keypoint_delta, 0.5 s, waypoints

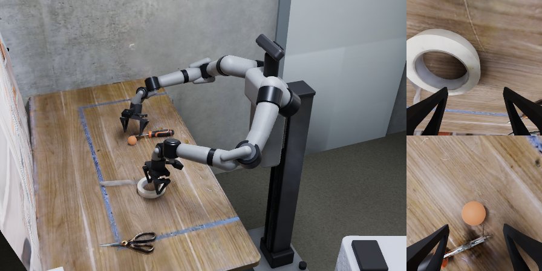R -332 1192 1775, -14 88 -45, -95 0 30, 77. L -196 1190 1380, -18 98 -11, 51 0 -86, 78. Base. Camera 1247, 0 56 83, 100 0 0

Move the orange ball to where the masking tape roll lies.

R497533483487499503516500495 L505539503496501516515502487 B500500500
